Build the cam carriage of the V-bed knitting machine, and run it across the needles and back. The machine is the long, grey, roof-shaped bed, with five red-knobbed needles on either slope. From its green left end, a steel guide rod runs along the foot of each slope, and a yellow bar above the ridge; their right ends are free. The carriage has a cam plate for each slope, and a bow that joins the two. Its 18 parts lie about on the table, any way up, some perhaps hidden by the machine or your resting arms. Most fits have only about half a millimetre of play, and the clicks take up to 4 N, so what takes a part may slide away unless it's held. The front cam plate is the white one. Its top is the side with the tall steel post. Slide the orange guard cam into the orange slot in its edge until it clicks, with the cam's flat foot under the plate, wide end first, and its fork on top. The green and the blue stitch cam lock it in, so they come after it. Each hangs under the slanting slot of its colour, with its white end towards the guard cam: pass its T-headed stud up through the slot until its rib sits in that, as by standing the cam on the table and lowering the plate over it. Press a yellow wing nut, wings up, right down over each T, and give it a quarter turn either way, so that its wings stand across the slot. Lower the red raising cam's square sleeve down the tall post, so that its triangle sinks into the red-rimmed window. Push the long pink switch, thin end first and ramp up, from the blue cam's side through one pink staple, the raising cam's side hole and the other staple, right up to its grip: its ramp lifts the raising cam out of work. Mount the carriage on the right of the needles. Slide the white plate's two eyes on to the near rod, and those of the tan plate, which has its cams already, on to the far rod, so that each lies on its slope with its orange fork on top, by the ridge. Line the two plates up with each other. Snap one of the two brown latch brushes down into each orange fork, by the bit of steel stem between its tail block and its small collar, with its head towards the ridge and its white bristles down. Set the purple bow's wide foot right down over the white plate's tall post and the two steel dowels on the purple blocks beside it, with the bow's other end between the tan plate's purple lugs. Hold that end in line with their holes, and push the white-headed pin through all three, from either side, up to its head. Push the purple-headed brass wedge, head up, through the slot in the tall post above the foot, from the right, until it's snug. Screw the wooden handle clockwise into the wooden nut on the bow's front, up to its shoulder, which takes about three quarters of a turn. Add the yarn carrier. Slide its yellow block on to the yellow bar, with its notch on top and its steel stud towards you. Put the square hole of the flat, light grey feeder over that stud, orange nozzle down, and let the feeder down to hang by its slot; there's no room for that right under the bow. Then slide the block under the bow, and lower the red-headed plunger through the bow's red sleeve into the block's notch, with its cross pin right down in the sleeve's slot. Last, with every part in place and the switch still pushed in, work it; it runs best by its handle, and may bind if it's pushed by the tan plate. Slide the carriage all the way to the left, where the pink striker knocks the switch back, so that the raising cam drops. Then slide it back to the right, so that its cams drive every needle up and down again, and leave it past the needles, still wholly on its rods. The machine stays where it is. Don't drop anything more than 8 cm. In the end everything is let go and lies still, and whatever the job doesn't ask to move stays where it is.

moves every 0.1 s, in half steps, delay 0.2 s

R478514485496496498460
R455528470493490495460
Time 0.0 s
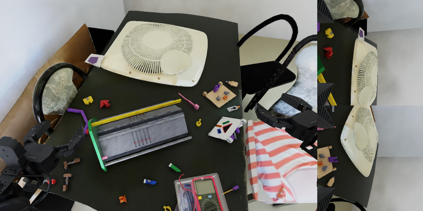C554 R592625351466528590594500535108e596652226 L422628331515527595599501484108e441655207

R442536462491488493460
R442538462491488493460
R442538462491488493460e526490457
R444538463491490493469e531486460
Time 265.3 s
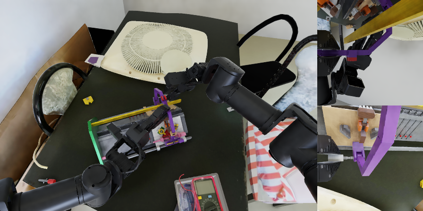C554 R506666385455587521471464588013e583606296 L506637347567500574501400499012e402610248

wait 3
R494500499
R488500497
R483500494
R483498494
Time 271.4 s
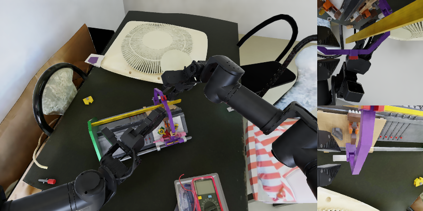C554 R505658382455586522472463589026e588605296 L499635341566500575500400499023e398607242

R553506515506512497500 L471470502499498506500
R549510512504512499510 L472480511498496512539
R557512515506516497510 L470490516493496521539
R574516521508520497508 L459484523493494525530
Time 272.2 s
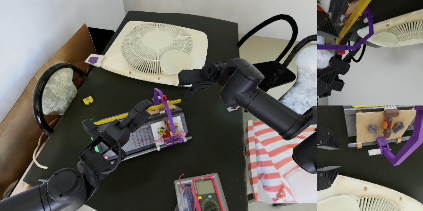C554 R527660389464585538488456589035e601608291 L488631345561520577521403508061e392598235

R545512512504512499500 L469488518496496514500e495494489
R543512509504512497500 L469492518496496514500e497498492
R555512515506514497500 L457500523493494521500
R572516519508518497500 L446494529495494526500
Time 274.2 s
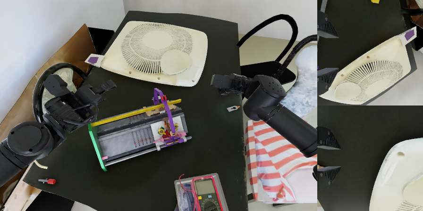C554 R580670405496576565523437574035e613615282 L447635367521564574571438534061e393590241

R547512510504512499500 L461512521496496516500
R543512509504512499500 L461516519494494515500
R555514515506516497500 L455524525493496521500
R570518519506520497500 L444530529491494525500
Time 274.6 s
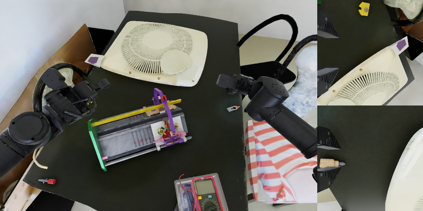C554 R593672409505572569529433568035e613616281 L437639373508570571578451539061e396591246

R541514511504512499500 L462520517494496515500
R512508502 L463522520494496515500
R494504499 L450534526491494523500
R494502499 L450538526491494525500
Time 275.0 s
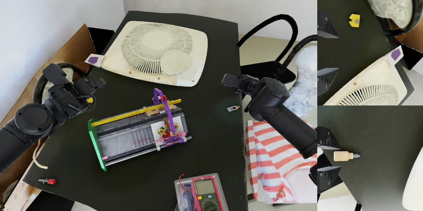C554 R601674410511570570533431564035e612617281 L429645377496574567582464544061e399591252

R494502499 L451542524491494525500e526516534
R494502499 L449550522491492527500e530520536
R494502499 L457550519491492523500
R494500501 L462554515491494521500
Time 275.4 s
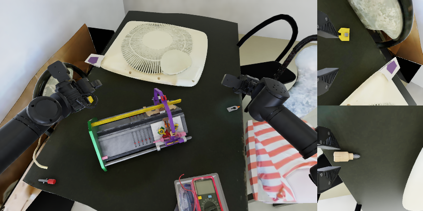C554 R601674410511570570533431564035e612617281 L420652382481575563585480549061e403592258

R496500501 L460560515491494523500
R496502499 L464562514491494521500
L477538505494496513500
L484532502497498506500
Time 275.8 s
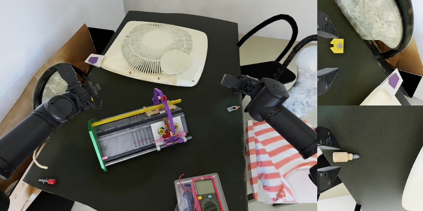C554 R601674410511570570533431564035e612617281 L413664386467575557585496553061e410595264

L485534504
L487538504498500504500
L486530502
L490522503
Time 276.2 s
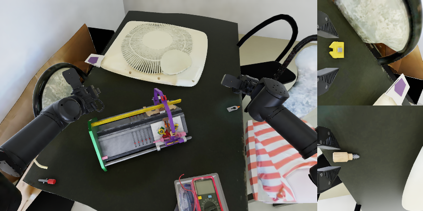C554 R600674410511570570533431564035e612617281 L411670387465575557585499553061e413598267

L490518501
L494516501
L492514501500498502500e508516501
L494514501
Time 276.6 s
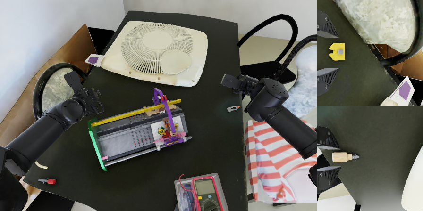C554 R600674410511570570533431564035e612617281 L410673387465575556584499554061e415600268

L496516501
L496510501
L496504499
hold
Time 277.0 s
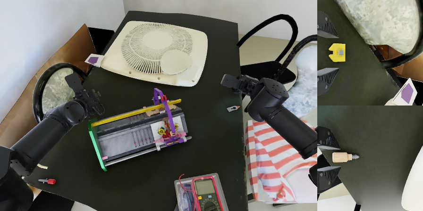C554 R600674410511570570533431564035e611617282 L409676387464575556584500554061e416601268

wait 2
R505510511494502497495 L493510507500500502500
R508518519492502497495 L490518515
R505514523494502499500 L490522513
R508512517 L489518511
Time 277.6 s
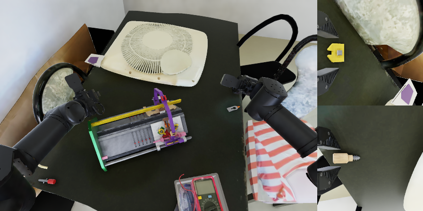C554 R601677413512573568533433566032e609616284 L408678390464575556584500554061e418602270

R504510515 L489516509
R502508512 L491514507
R501508510 L491514505
R503508510 L491512505
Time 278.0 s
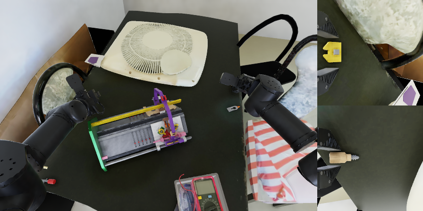C554 R602679415513573567534433566031e604615287 L407680392464575556584500554061e422603272

R503508510 L493512507
R503504508 L493510505
R501502504 L496506501
R500500502 L496502498
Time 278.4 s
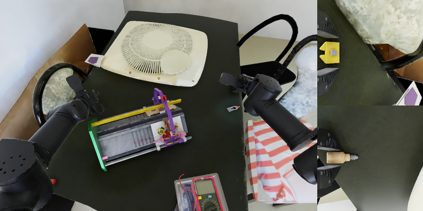C554 R602681416513573567534433566031e602615288 L406682393464575556584500554061e425604274

hold
hold
L496502499
L496502499
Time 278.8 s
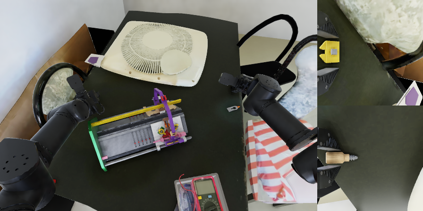C554 R602681417513573567534433566031e601614288 L406682393464575556584500554061e426604274

L498502498
hold
hold
L496500499
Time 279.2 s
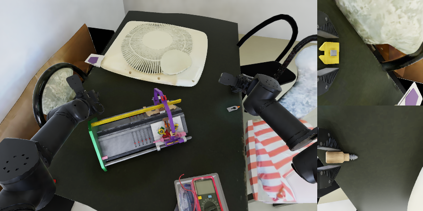C554 R602681417513573567534433566031e601614288 L406683393464575556584500554061e426604274

hold
hold
hold
hold
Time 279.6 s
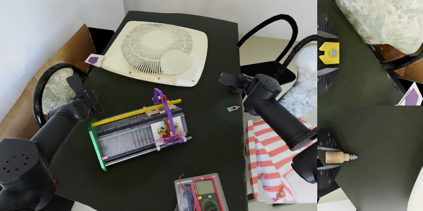C554 R602681417513573567534433566031e601614288 L406683393464575556584500554061e426604274

R500500500498500498469 L500500500500500502460
R502500500498500498469 L500500500500500502460
R500498500500500500477 L502500500500500500460
R502500500500500500477 L504498501500500500460
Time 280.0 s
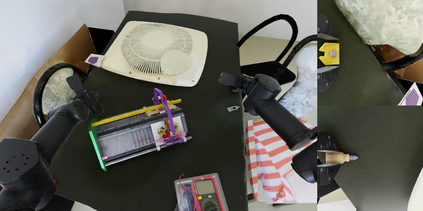C554 R602681417513573567533433567023e601614288 L405683392463574556584501554044e426604274

R502500500500502500477 L502498500500500500460
L502500502500500500460
hold
hold
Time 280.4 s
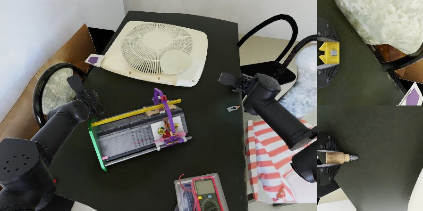C554 R602681417513573567533433567023e601614289 L405683392463574555584501554044e426604274

hold
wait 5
R495478489504498502490 L501480494
R489456478507496507490 L501460490
R488460470512492514490 L496454481496512499490
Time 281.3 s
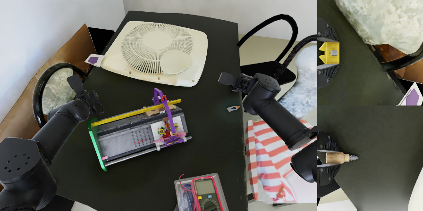C554 R601677416512572568534433565023e605615286 L406681392463575555584502554044e423602273

R486474466518490520490 L497460473492524499490
R485482456521490527490 L491470473490532499490
R480480451523488529490 L495480477490536499490
R477478443520488531490 L493484477492536503490
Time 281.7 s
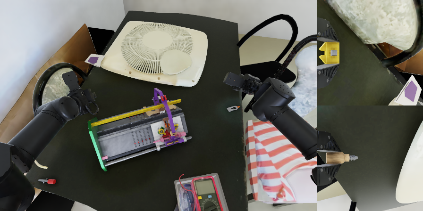C554 R597671411499564577540430559023e617618277 L406675387473578556591503540044e416597269

R476480436516488532490 L489486474492536503490
R474480434510488532490 L491490475494534503490
R472482432506488529490 L489488476495530505490
R476484447505490521490 L493494479497522506490
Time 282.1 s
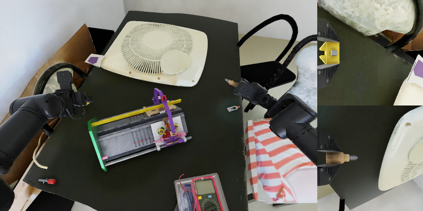C554 R591665400479551583552434554023e628622262 L406673383487581557599506514044e410592266

R476488447499492520490 L494494481499520504490e480498481
R469486440495492524490 L495496479499524506490
R468480435495492524490e522500450 L495494479499524506490
R466484433491492521490e520500454 L497494479499524506490
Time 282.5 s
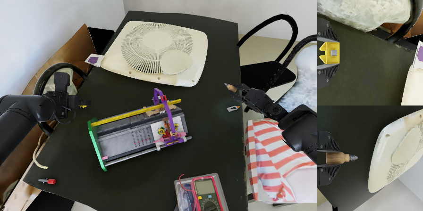C554 R585661387464546581560444558023e635621251 L405672378495582557599511494044e406589262

R464486431487492521490 L495494479501522508490
R464486433486492518490 L495494479501522508490
R477492455491494511490 L500496488501516504490
R475494455487496510490 L496496487501514506490
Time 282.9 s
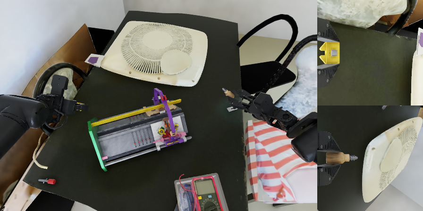C554 R578657376454546576564457564023e638620245 L405671374500582557597515479044e403588258

R467492441480496514490 L496496483503520510490
R460484434480494514490 L495494479503522510490
R475492459487496508490 L498496488501514506490
R475494459485496506490e502502488 L498496488501514508490
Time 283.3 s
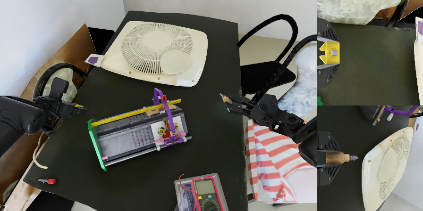C554 R572655365448550569565472570023e641618241 L404671370502582557591522466044e400587255

R467494443477496509490e499504490 L498496484502520512490
R459486440478496511490 L497496479502522512490
R459488442477498509490 L497498477502524514490
R457490438473498507490 L499498478504526517490e484504470
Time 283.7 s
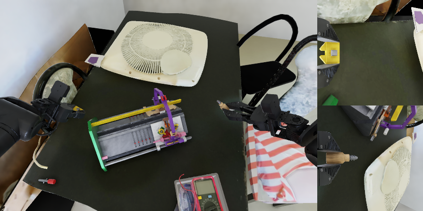C554 R566655354443557560565487575023e641618240 L404671366503582558583530453044e398586251

R464486453479498505490 L499498480502520514490e485506474
R465484457479500505490 L503498478502520514490
R460490447473500505490 L501498476503526521490
R470486466486498502490 L498500482502518512490
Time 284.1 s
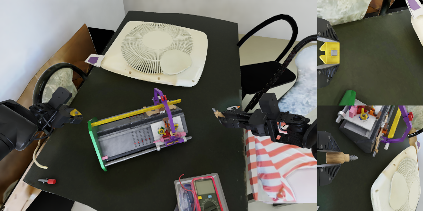C554 R559654343441565548566504575023e640619243 L403671362502581558570541441044e395586246

R473486472488500502490 L500500482500518514490
R467496460478502501490 L497498477501524522490
R461490459478500501490 L501500474501528526490
R464488465480500501490 L502502472500528528490
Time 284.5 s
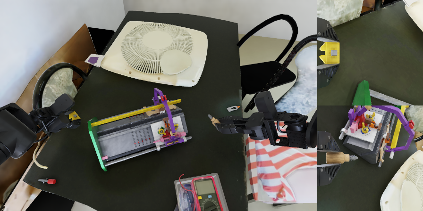C554 R553653334441571539567515573023e636621249 L402671358499581558553550431044e393585242

R466490467480502501490e489488541 L503502474501528526490
R466492469482504500490e512462536 L501502474499526526490
R477498471482504496490 L499502476498526528490
R474502468480502496490 L501502476498526530490
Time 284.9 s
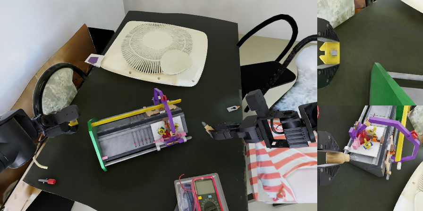C554 R546652327442576530568525569023e633620257 L402672353494581559527558423044e392584239

R473500470480504496490e514452530 L499506476496524530490
R472500468480506496490e512454530 L499506476496524528490
R472502466481506492490 L499504478496524530490e494508485
R466502463481506492490 L499506476496524530490
